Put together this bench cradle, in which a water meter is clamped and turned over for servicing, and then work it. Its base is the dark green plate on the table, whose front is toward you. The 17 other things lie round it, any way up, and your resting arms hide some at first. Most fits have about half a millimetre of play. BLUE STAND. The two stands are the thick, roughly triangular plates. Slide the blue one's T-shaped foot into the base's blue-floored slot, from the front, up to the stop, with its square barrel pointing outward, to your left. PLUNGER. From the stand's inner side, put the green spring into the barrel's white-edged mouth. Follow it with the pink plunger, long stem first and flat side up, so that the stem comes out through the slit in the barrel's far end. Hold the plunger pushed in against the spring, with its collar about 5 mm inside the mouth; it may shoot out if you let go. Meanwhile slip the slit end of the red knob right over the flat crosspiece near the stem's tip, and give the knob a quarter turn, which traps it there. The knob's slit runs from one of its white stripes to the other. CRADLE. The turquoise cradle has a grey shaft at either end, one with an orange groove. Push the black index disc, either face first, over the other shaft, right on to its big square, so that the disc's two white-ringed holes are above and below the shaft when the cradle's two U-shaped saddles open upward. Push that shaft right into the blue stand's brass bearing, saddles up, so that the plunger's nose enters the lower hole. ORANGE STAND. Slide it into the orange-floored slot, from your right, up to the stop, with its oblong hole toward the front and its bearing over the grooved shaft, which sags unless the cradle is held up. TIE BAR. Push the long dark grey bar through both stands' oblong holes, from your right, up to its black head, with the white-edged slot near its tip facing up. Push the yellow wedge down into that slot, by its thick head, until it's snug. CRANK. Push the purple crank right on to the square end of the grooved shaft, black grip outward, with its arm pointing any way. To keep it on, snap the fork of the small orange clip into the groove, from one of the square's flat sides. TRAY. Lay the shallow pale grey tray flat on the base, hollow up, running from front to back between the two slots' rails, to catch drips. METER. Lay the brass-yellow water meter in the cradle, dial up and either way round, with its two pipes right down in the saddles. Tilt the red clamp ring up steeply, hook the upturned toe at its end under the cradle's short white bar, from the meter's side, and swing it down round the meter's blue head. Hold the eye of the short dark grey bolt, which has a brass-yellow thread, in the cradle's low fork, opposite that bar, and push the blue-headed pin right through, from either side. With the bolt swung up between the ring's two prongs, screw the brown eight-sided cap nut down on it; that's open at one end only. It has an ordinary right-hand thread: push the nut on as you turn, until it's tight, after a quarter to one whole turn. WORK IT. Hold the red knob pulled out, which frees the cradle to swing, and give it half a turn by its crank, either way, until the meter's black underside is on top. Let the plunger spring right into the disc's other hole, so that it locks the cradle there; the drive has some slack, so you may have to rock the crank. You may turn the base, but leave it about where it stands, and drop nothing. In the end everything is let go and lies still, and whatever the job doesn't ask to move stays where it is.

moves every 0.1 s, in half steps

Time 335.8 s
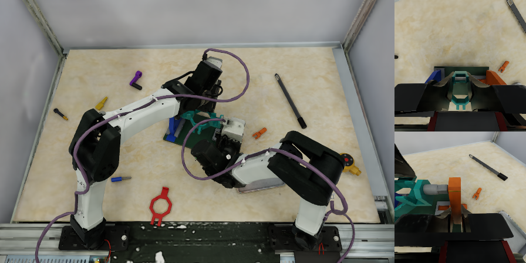C561 R522722371534525591594498466016 L500710396522573565594501467032

R468494510502496510490
R464494512502496512490
R462494513502496512490
R463494514502496512490
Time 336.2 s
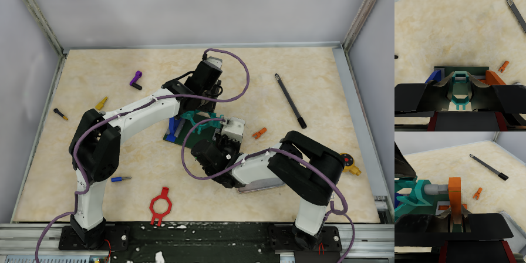C561 R522722371533525591594499466016 L500710396522573565594501467032

R465494514502496512490
R464494512502496512490
R464494512502496512490
R464494512502496512490
R464494512502496512490
R468494510504496511490
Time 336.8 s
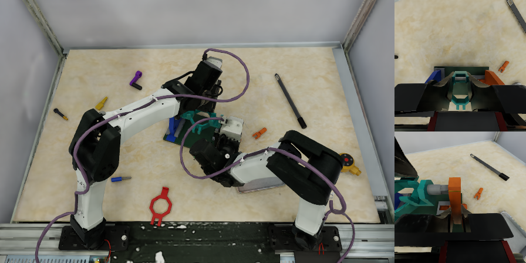C561 R521722371533525591594498466016 L500710396522573565594501467032

R471494509504496511490
R478494509504498509490
R483496506502498506490
R489496504
